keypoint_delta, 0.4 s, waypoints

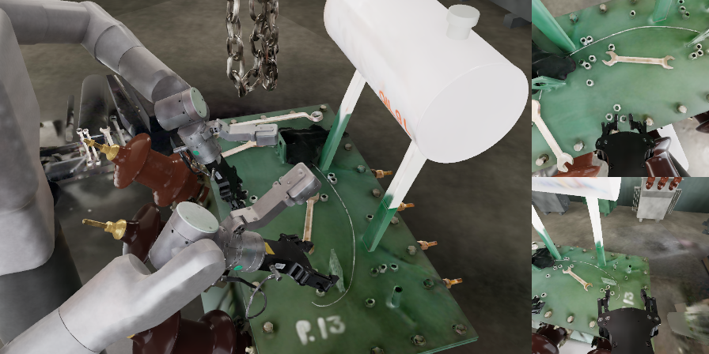R 81 653 544, 73 58 35, 44 -1 -90, 70. L -55 795 838, 42 91 -1, -2 0 -100, 26. Camera 812, 0 66 75, 100 0 0

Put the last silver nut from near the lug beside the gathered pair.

L492471500501500495501500504
